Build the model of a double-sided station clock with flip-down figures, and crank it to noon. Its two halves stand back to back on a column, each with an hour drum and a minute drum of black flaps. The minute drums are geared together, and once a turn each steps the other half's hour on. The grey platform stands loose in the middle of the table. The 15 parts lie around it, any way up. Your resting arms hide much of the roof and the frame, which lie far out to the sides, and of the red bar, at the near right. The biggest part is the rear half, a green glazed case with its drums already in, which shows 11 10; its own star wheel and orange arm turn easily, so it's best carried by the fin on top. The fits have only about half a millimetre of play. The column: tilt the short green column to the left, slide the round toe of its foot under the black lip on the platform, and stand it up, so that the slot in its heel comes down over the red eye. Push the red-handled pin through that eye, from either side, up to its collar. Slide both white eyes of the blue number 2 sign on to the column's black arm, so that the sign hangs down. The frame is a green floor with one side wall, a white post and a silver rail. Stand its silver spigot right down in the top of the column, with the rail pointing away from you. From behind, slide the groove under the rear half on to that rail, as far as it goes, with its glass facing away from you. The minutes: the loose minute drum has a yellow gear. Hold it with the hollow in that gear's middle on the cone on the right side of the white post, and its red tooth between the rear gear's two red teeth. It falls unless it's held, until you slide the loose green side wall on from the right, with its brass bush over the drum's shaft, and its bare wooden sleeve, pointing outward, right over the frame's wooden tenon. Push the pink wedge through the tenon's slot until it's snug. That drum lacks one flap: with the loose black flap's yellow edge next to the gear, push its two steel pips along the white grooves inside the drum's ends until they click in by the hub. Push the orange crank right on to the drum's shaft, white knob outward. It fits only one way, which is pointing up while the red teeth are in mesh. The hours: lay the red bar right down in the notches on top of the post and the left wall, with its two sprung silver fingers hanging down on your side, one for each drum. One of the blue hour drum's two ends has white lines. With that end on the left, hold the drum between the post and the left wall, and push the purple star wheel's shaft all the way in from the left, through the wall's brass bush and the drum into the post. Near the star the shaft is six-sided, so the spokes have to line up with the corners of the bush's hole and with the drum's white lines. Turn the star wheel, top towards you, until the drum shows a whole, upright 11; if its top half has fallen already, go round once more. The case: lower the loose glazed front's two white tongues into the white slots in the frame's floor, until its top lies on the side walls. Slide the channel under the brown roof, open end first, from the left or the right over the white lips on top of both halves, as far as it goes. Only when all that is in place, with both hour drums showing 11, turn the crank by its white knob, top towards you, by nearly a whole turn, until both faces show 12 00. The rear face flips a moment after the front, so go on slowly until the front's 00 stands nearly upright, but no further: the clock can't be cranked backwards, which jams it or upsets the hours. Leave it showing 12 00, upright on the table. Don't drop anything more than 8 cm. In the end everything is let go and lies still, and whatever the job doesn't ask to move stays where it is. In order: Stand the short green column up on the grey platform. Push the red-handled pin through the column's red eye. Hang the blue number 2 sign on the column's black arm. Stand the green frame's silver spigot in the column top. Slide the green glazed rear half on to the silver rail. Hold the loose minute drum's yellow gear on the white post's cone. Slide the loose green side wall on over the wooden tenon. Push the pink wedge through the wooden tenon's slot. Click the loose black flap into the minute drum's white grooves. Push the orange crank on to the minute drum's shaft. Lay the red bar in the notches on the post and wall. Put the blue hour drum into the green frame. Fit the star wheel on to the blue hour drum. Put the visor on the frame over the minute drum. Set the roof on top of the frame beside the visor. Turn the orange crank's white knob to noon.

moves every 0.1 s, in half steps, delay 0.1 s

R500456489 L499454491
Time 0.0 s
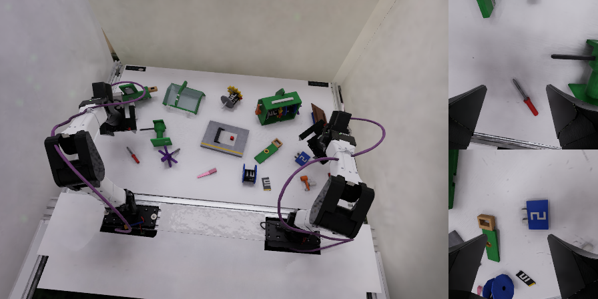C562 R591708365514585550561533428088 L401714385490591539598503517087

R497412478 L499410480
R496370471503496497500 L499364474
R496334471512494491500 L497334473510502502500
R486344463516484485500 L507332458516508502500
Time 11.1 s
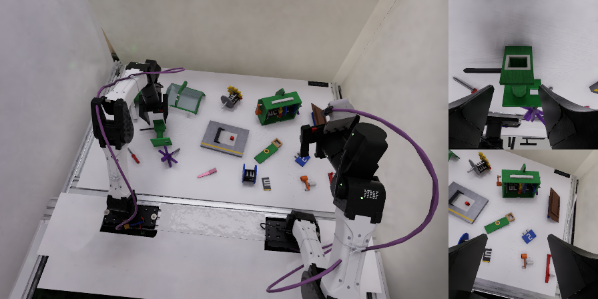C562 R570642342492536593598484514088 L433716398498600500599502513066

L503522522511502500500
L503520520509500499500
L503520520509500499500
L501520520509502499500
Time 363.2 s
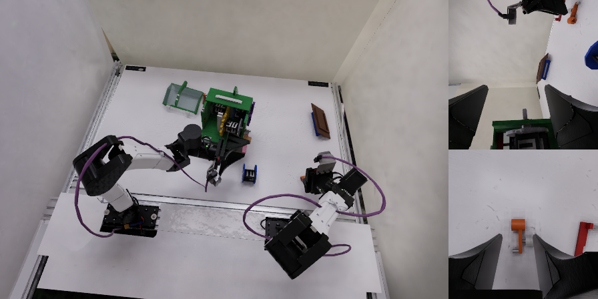C562 R589718336486562577598501518045 L526681346597506478492599492083

hold
hold
L499502504
L499502504
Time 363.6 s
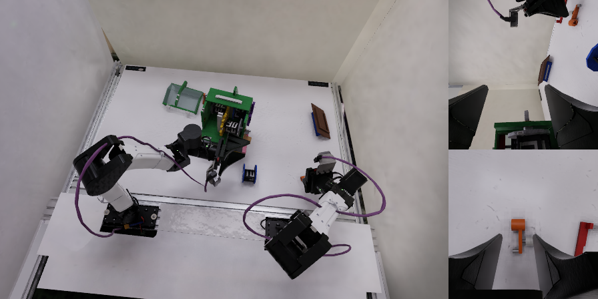C562 R589718336486562577598501518045 L526681345597505477493599493083

L499502504
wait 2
R501508504
R498518510
R499526515500498500500
R498532516
R504524512
R507518515504502495500
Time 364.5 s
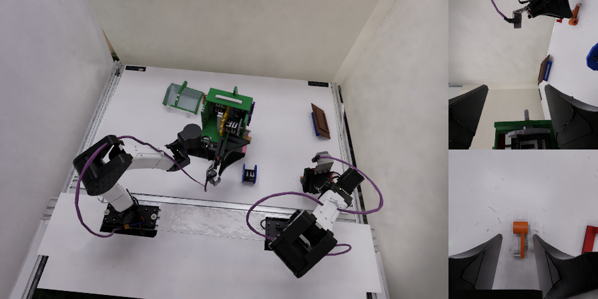C562 R588722337483563576598503519045 L526681345597505477493599493083

R509514516505502493500
R505518515505502493500
R504520512
R506518513
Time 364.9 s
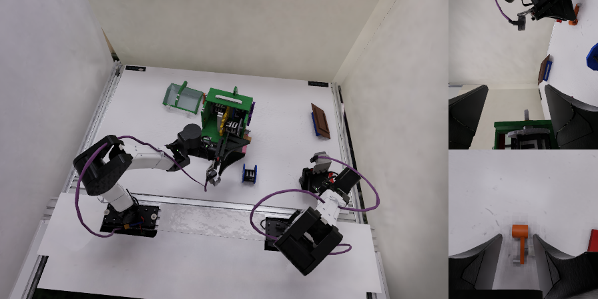C562 R588725339483563576598503520045 L526681345597505477493599493083

R507516515
R508514513
R507510511
R506504506
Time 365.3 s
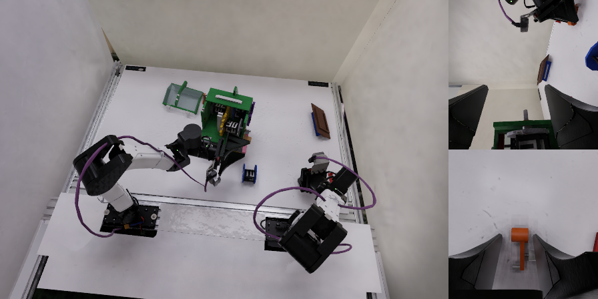C562 R588727340483563576598502519045 L526681345597506477492599493083

R506502506
R503502503
R503502503
hold
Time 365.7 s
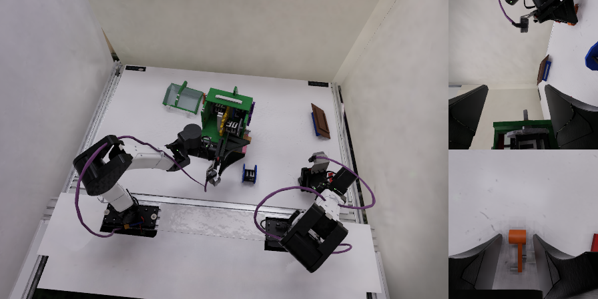C562 R588727340485563576598501519045 L526681345597506477492599493083

hold
hold
hold
R498500499500500500460
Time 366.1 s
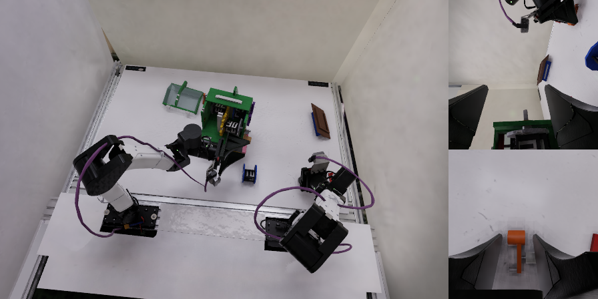C562 R589728341486562577598500518045 L526681345597506477492599493083

R498500499499500502460
R498500499499500502468
R500500500500500500479
R500500500500500500478
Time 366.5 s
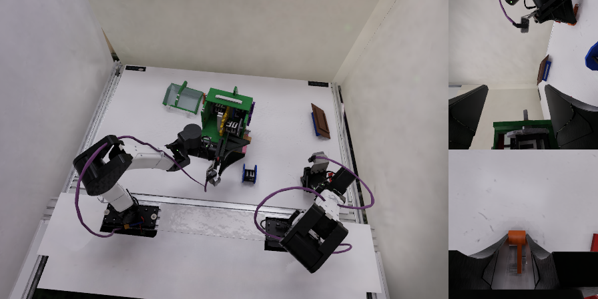C562 R589728341486563577598500518022 L526681345597506477492599493083

R500500500500500500478
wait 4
R498470499 L510502497499498502500
R498440499499502502490 L517502495
R487430502490512511490 L517504495
R478428507480520520490 L513508492
R464454500468528531490 L509514493
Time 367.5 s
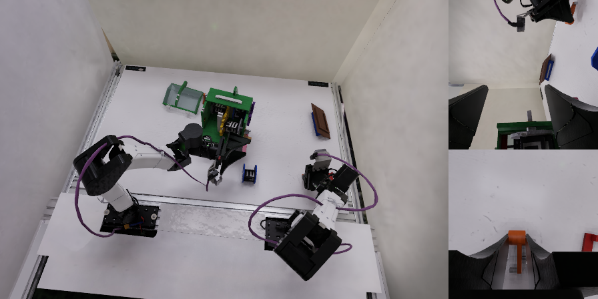C562 R588721342487562577599500517022 L527679346597505478493600493083

R461476490460536539490 L507516492
R464482487459542538490 L507516492
R467480490457544538490 L507516492
R469476493459544536490 L505514493
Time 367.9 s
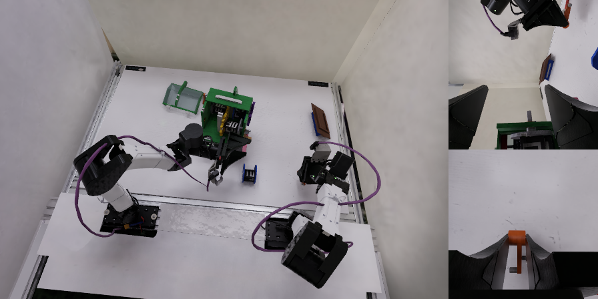C562 R581716342484572568598517504022 L527680346597506478493600493083

R470474495460546534490 L503508497
R470474495460546534490
R466474494460544534490
R467472497461544533490
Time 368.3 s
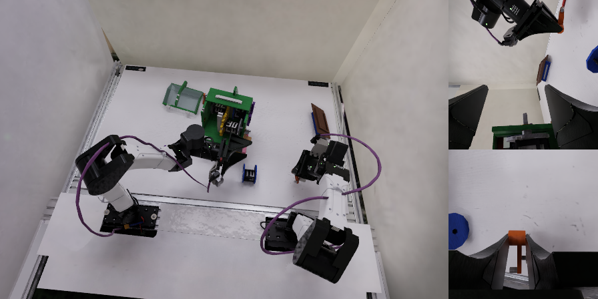C562 R575713342483581557593532483022 L528681345597507478491599492083

R466470494461542533490
R463470495461542533490
R463470495461542533490
R462470495461542533490
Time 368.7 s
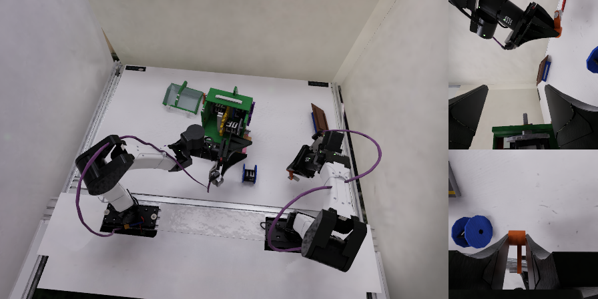C562 R570710343479587545582541461022 L528681345597507478492599492083

R462470495461540533490
R462468495461540533490
R459468496462540535490
R455466496461538537490
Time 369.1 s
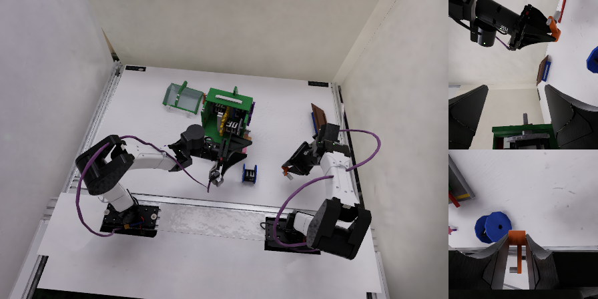C562 R565707343473590534567543439022 L528681345597507478492599492083

R451464495462538540490
R448462496462538540490
R448460496462538540490
R448458498462536540490
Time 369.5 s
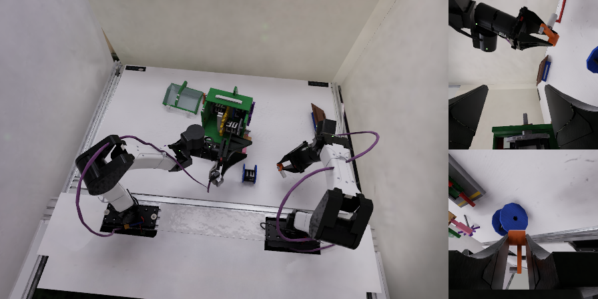C562 R559704344465590525548540422022 L528681345597507478492599492083

R448458498462536541490
R448456498462536541490
R448456498460536541490
R447454500460536541490
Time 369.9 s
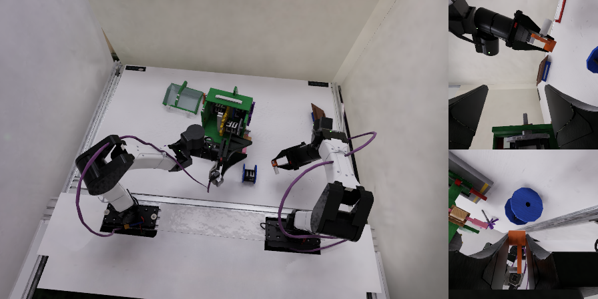C562 R553701344454587517528532410022 L528681345597507478492599492083

R447454500459538543490
R447454500459538543490
R447454500459538543490
R460462498469528533490
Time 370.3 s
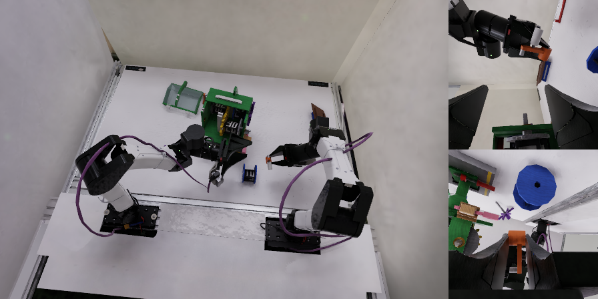C562 R547697345444582513508521402022 L528681345597507478492599492083

R463466497470526532490
R465468496470524530490
R464470493470522530490
R471476492476516525490
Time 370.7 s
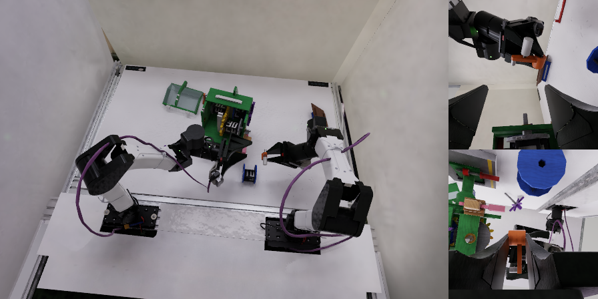C562 R543694347436576512494510401022 L528681345597507478492599492083

R474478489477516523490
R475480487477516523490
R472478488477516523490
R472476490479516524490
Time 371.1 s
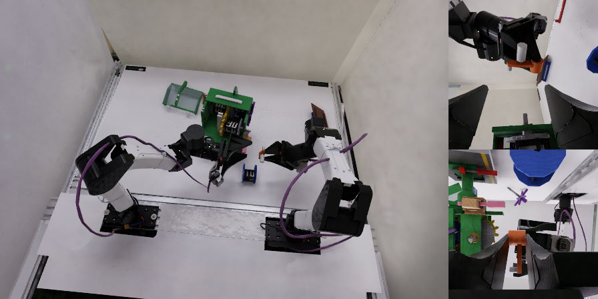C562 R540693346432572510485500401022 L528681345597507478492599492083

R475474493483514524490
R481478493487510519490
R486480493493506514490
R490482492494504511490
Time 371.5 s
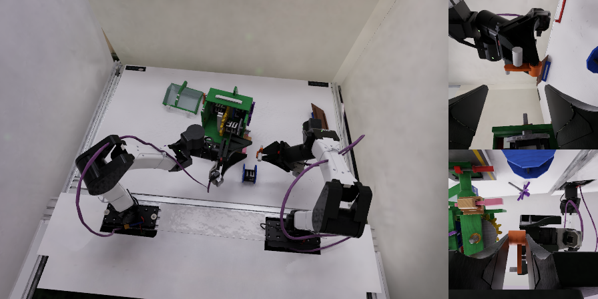C562 R538692346428569510479493402022 L528681345597507478492599492083

R490484492496502511490
R491484490497500509490
R491486490497500509490
R493488491497500508490
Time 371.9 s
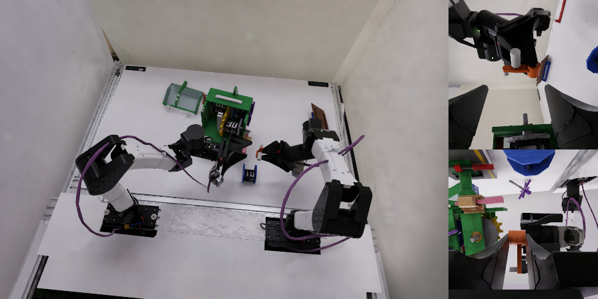C562 R537691347427568510478492403022 L528681345597507478492599492083

R493490491496500505490
R496494492
R498498495
R499500496
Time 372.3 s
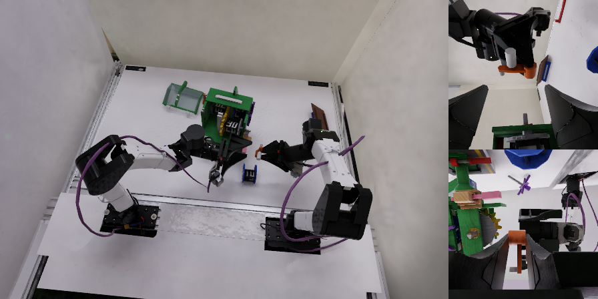C562 R536690346425566511479491403022 L528681345597507478492599492083

hold
hold
hold
hold
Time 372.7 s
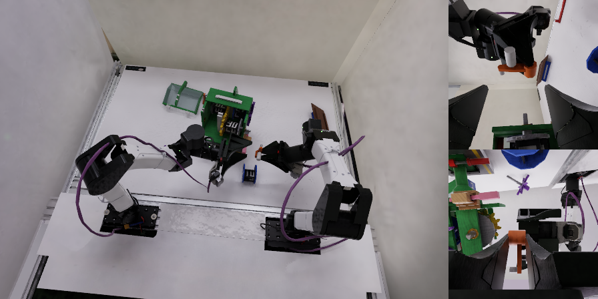C562 R536690346425566510479490403022 L528681345597507478492599492083

L510502497
L520506497499502497500
L527506495
L531504496
L527494497
L524486498500498494500
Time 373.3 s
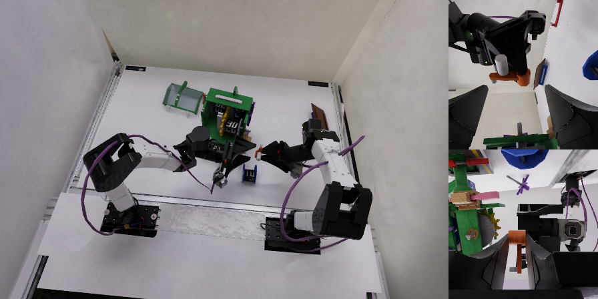C562 R536690346425566510479490403022 L532684344597508476490599492083

L522486499500498494500
L519490500
L519492500
L519492500
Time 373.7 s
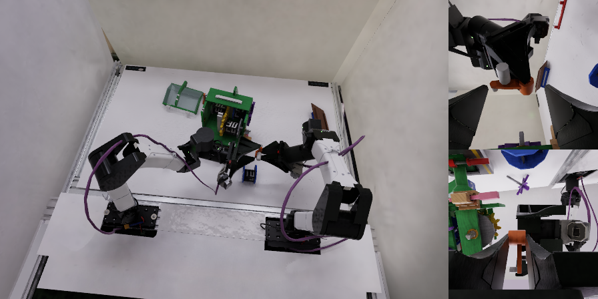C562 R536690346425566510479490403022 L535683343597507476491599492083

L515492501
L508492501
L504490501
L501490503
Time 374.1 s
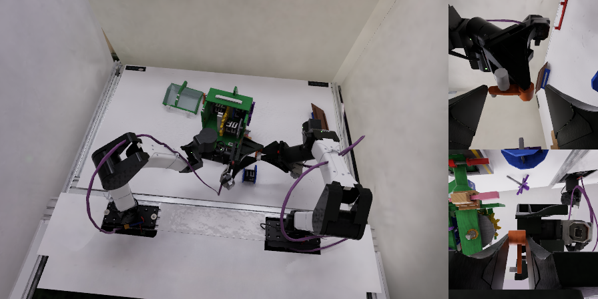C562 R536690346425566510479490403022 L537684343597507476491599492083

L501490503
L501490503
L501490503
L501494503
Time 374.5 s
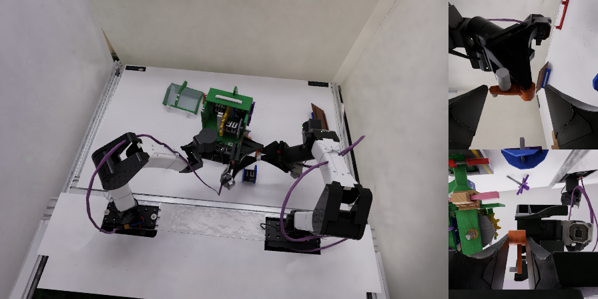C562 R536690346425566510479490403022 L538683343597506477492599492083

L500496500
hold
hold
hold
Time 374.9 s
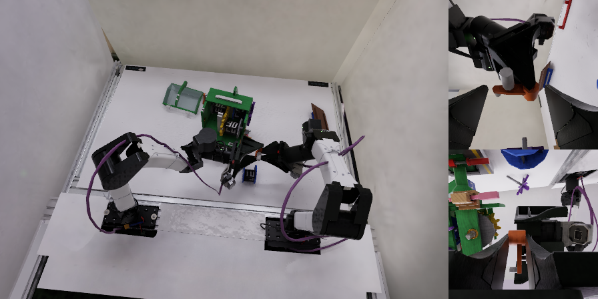C562 R536690346425566510479490403023 L538682343597505477493599492083

hold
L500502500499500502460
L500502500499500502460
L500502500499500502460
L500502500499500502460
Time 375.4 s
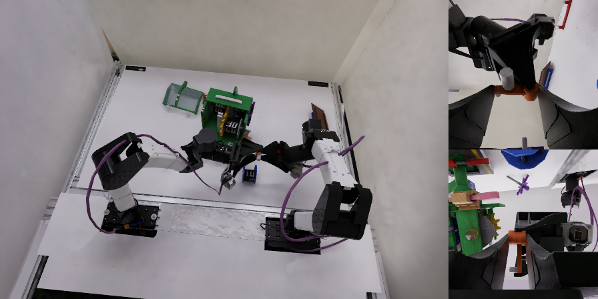C562 R536690346425566510479490403023 L538682343597505477493599492061

L500502500499500502460
L500502500499500502460
hold
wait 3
R500500500500500500517
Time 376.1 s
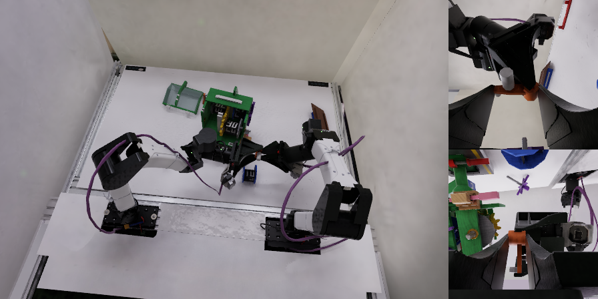C562 R536690346425566510479490403023 L538682343597505477493599492061

R499498497499500502517
R499498497499500502516
L498496499
R519496494 L498490499
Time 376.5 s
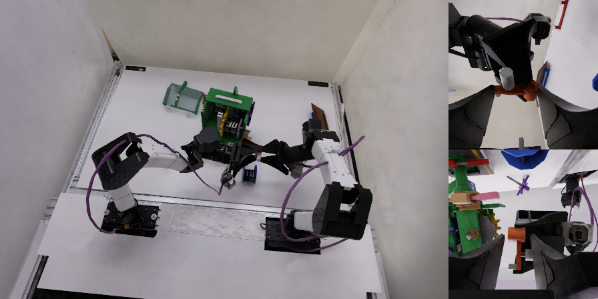C562 R536690346425566510478490403038 L538683343597507477491599490061

R539492491 L498490499
R556488486 L500490500
R565486485 L500490500
R540494483497492501500 L500490500
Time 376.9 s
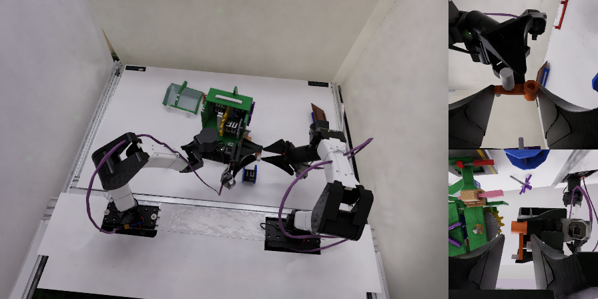C562 R542688345426566512476491403038 L538684343597507477491599490061

R519500481497490501500 L498490499
R498472482510484497500 L502490507504486495490
R491442488521480495500 L505490515504474495490
R492434493524482494500 L505492517503470497490
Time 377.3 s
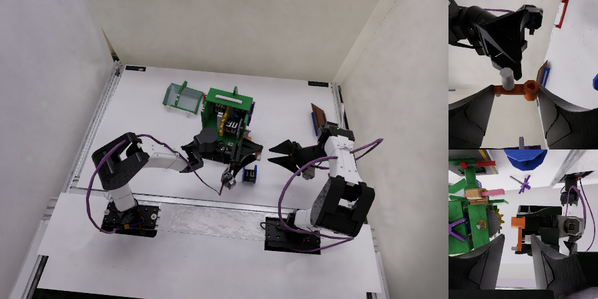C562 R546686344426566512478492403038 L538683344598506479492599491061

R489422490531478490500 L503496522503462499490
R488420485532474488500 L500498530503454499490
R490426488535470485500 L498500540503446499490
R493436491538466484500 L497504544502442501490
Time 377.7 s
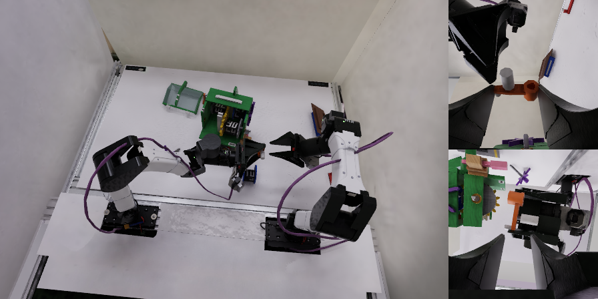C562 R545674345428568516488510401038 L541682345600506495494600492061

R496458492536466483500 L496504547502438501490
R500470494537464481500 L494504551503436499490
R503478499537462479500 L498502552503436499490
R505482504537462479500 L499504555503436499490
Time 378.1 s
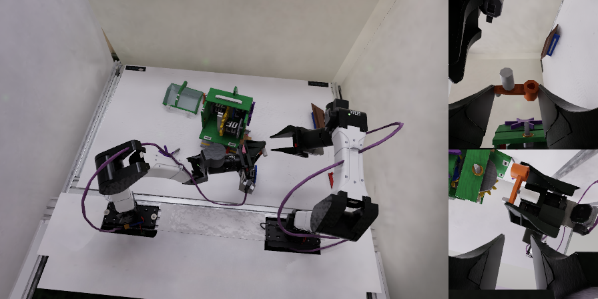C562 R544665344432570519504530405038 L541681348598506520495600493061

R506484506537460479500 L501510558500436500490
R505486508537460479500 L497516554499436502490
R505484508537460479500 L496518552499436502490
R505482508540460478500 L495522549499436504490
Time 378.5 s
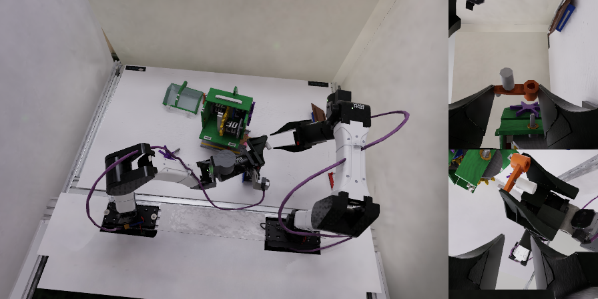C562 R544660345435573522523546414038 L543679353589503545499600495061

R507484511540460478500 L493526549499436504490
R508486513540460478500 L492528546498438506490
R510488520538462477500 L488528545498438506490
R512490526538462477500 L487528542500438506490
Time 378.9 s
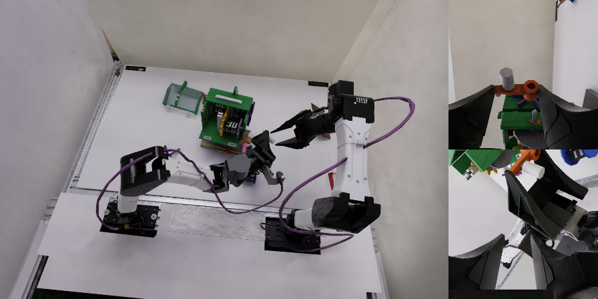C562 R544656346438574525541558430038 L545678359574501568501600497061

R512492532540462476500 L488528538500438506490
R515494535540460476500 L489532536499438508490
R515496541541460474500 L488532534498438510490
R517496547541460474500 L486532533498440510490
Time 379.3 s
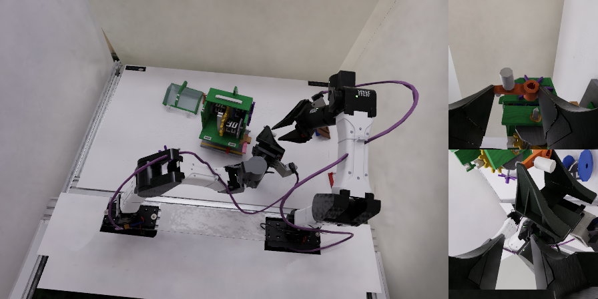C562 R545653349441575529557565449038 L546678364552499585504600498061

R515500546541460474500 L463534531498452510490
R515502546541462474500 L446536527498466512490
R514504537533470480500 L446536521498478512490
R513504541535470479500 L459532519498486512490
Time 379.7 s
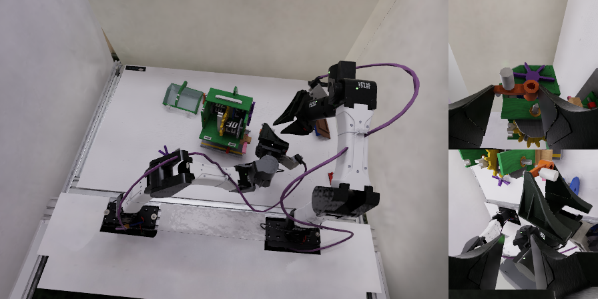C562 R546652353444576532570565471038 L543679367534500594503600499061

R515502546540468478500 L470516517500490506490
R515502552546464474500 L478508513499492504490
R516500555550464473500 L481508510499494504490
R515502548540472478500 L483508511499494504490
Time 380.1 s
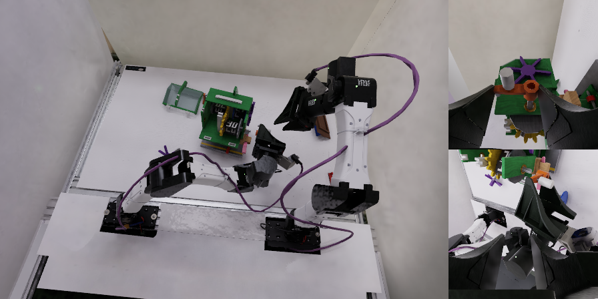C562 R547651355445576536578561489038 L541681368531501595501600499061

R513502547539474480500 L483508511
R513500547537474479500 L486506510
R511498546537474481500 L488504509
R511498546539472480500 L492500504
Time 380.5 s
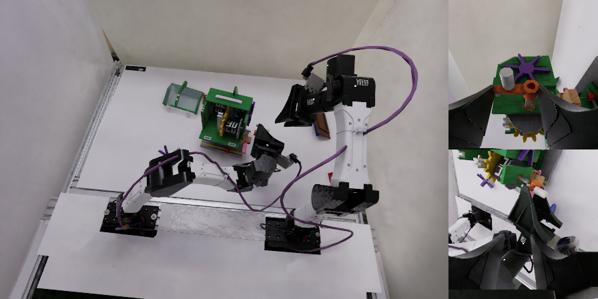C562 R548652358447575539583555506038 L539682369529501596499600499061

R512496549541472481500 L498498499
R512496549539474480500 L499496497
R510496542533480484500 L501494498
R509498535525486490500 L501494498
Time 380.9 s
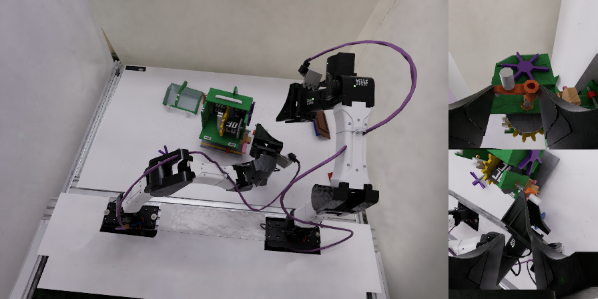C562 R549652361448574543585548522038 L539683369528502596499600498061

R506498530520490492500 L501496498
R505498527515492495500
R504500525512494496500
R504498525512496496500
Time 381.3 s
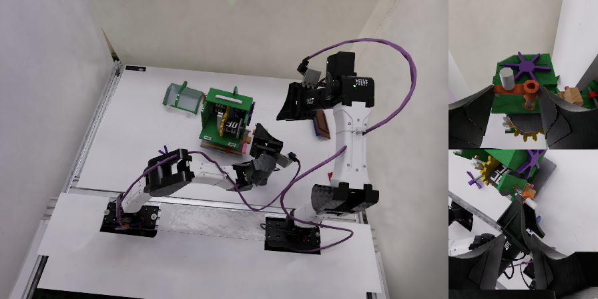C562 R550651362448573544585545527038 L539682369528502596499600498061

R503500522510496497500
R502500518507498498500
R502504511
R502504507
